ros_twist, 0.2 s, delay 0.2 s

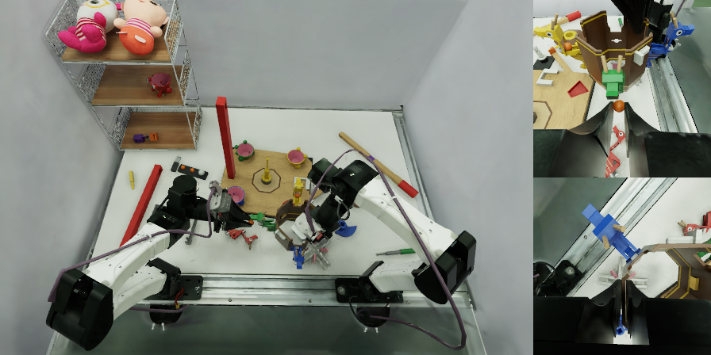R 101 -108 186, -44 47 -76, 73 68 -1, 4. L 152 67 182, -7 -99 -11, -100 7 2, 15. Camera -160 31 953, 51 -2 -86, 1 -100 3

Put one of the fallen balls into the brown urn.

right_twist: {linear: {x: 0.000, y: 0.000, z: 0.000}, angular: {x: 0.00, y: 0.00, z: 0.00}}
right_gripper: {position: 0.000}
left_twist: {linear: {x: -0.001, y: -0.002, z: 0.000}, angular: {x: 0.00, y: 0.00, z: 0.00}}
left_gripper: {position: 0.000}
